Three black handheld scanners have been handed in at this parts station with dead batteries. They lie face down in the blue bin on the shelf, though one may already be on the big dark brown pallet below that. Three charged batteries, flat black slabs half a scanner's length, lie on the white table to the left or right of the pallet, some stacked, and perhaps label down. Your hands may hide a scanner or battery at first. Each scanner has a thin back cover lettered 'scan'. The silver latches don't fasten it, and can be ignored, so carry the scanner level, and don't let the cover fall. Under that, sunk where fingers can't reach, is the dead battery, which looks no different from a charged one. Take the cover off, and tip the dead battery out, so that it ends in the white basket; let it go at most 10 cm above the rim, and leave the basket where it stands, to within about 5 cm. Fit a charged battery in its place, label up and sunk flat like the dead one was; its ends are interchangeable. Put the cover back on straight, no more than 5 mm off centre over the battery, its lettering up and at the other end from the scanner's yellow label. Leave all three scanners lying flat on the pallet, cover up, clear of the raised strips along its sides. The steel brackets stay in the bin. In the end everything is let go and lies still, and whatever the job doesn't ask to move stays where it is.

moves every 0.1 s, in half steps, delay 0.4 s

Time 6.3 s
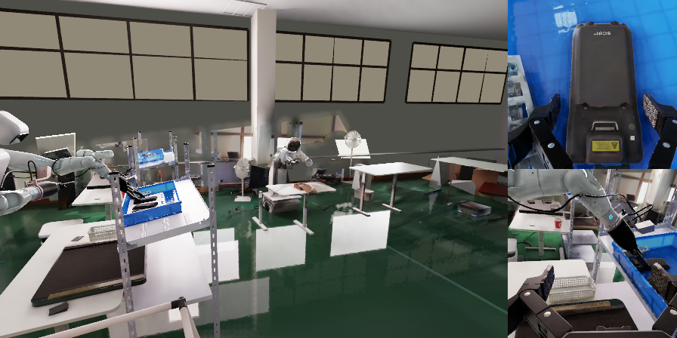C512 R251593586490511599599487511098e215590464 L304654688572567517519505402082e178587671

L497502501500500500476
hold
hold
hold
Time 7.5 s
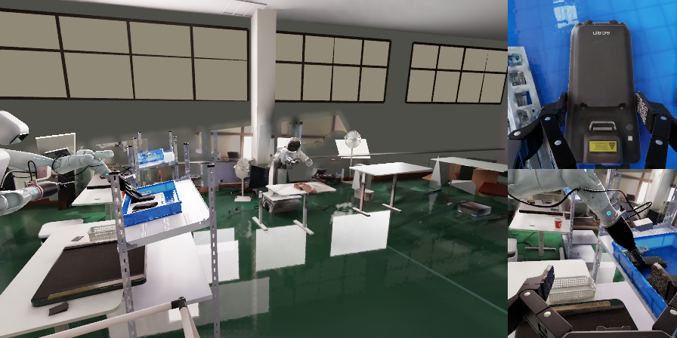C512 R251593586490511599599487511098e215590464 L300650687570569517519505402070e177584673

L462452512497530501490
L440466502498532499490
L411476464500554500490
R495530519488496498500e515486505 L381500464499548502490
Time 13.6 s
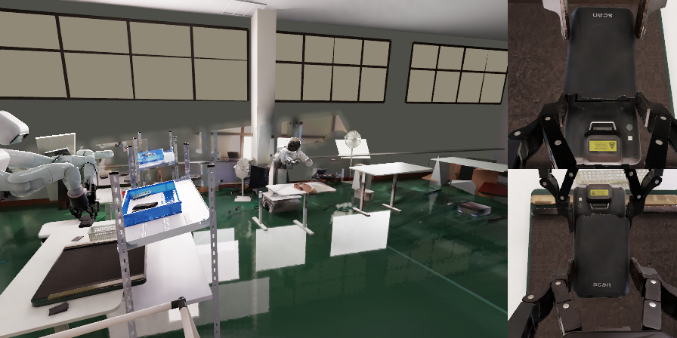C512 R240659625478584550593502536060e243574525 L236669634523578441407499463070e166583680

R558466463e504456495 L508542590482416532490
R531482479 L506546602479408535490
R509494493 L506544602475404534490
L503544605473402535490
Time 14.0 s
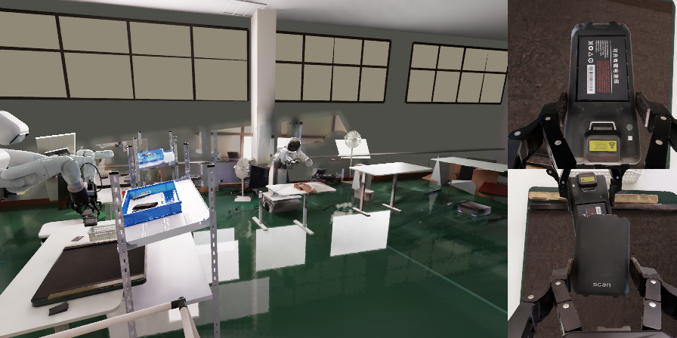C512 R251647616480582553593499537060e244568519 L238671640530577444420489442070e163582681

L498542601468404535490
L497538597464404530490
Re499486502 L494538598463402527490
Re500484500 L487540595459404519490
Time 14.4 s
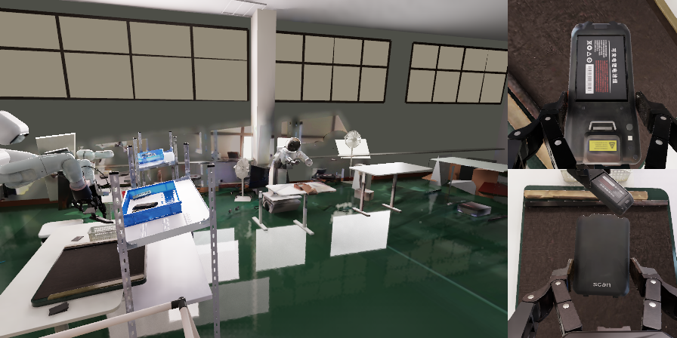C512 R256644612480582554593499536060e245563518 L242678660545578457480462410070e153584684

R504498499 L484540592460406511490
L471542585461412497490
L461544578466418488490
L440554566470422483490
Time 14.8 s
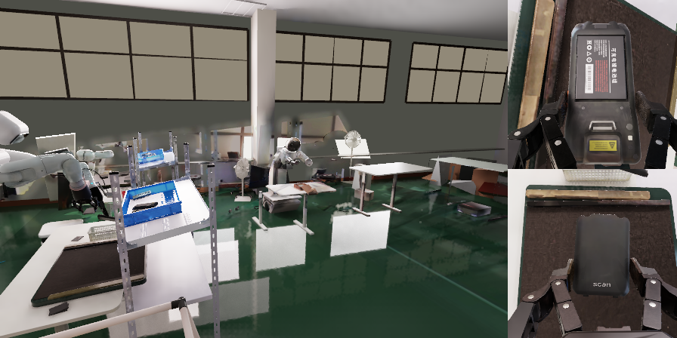C512 R256644612480582554593499536060e245562518 L244684679555578470549441436070e145586685

L429558551478428477490
L419564530481428481490
Re501486504 L414570520481422482490e378620373
Re501486504 L420570499464428481490e408620361
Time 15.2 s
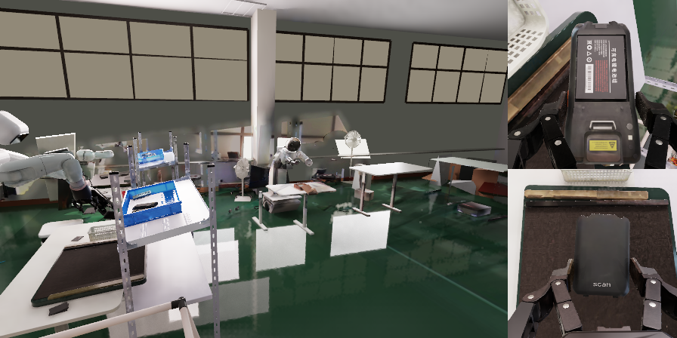C512 R256644612480582554593499536060e245562517 L245685697575565491565424494070e129591682

L438562484451438476490e447602368
L468548478436450466490
L494526481428460457490
L497520490423464453490e523530472
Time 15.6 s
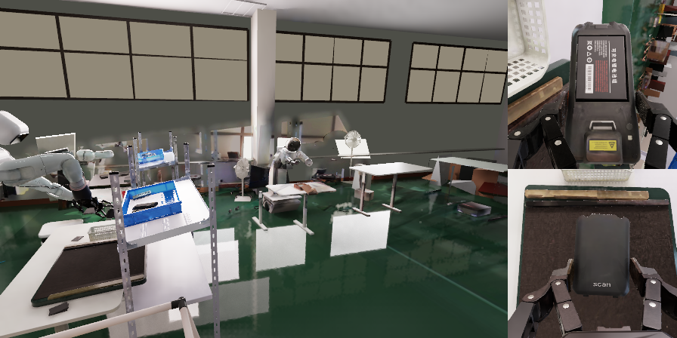C512 R256644612480582554593499536060e245561517 L239686709584550523543414528070e110607669

L498512499424466451490e532520493
L499506508427470450490
L497506509432474454490
L499504508443480463490
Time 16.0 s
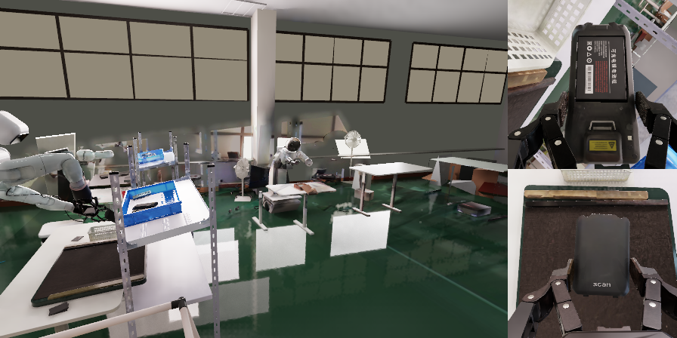C512 R256644612480582554593499536060e245560517 L232692709585540533504432573070e106622650

Re501490504 L502502505452484468490
Re501490504 L506504502474492484490
L507504498495500496490
L506500496
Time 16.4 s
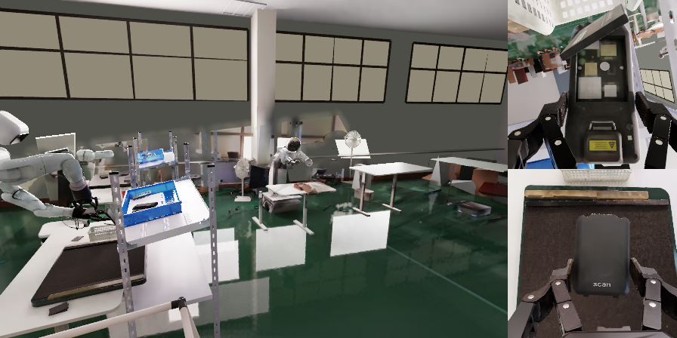C512 R256644612480582554593499536060e245560517 L230692712590527535469481593070e114625649

L506504496
L507504492
L505504493
L503502497
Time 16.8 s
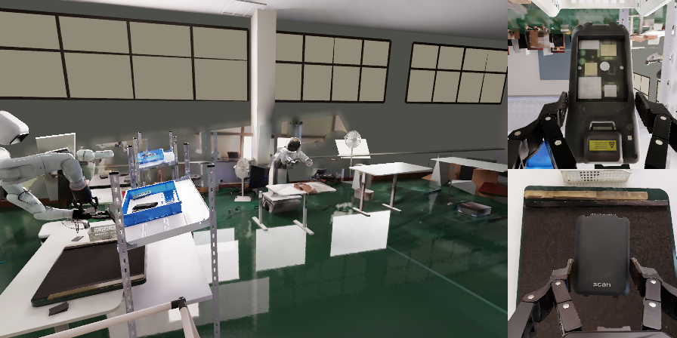C512 R256643612480582554593499536060e245559517 L230692713591523536464500593070e121627649

hold
hold
hold
hold
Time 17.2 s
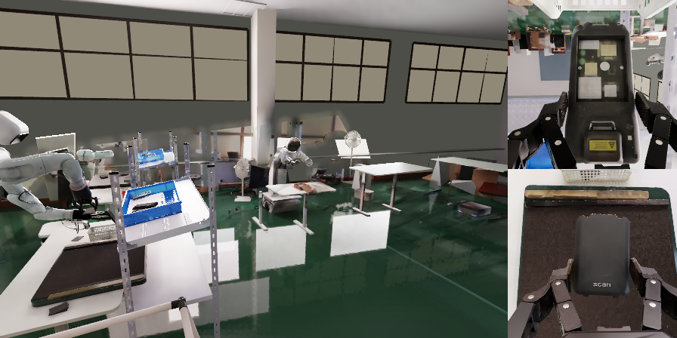C512 R256644612480582554593499536060e245559517 L230693712591523535464500593070e121627649

L497490478520516509490
L497480454541532517490
L490476435560548522490
L487474425572558524490
L485482418577566521490
L484492415582570521490
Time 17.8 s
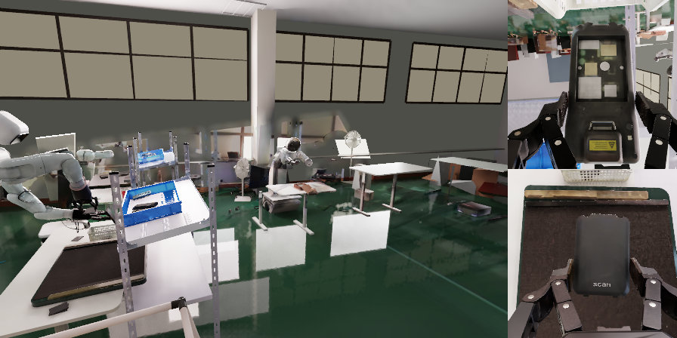C512 R256644612480582554593499536060e245559517 L231691709592523530471489595070e120626651

L488506421584570515490
L492510423581572510490
L492522423579572505490
L495520424581574499490
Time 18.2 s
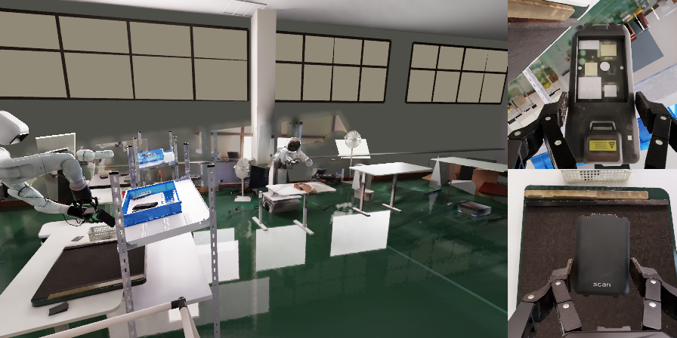C512 R256644612480582554593499536060e245559517 L230688693596528506511446583070e116620658

L498526423577576494490
L496528422574580488490
L498528423571580481490
L502524422568582476490
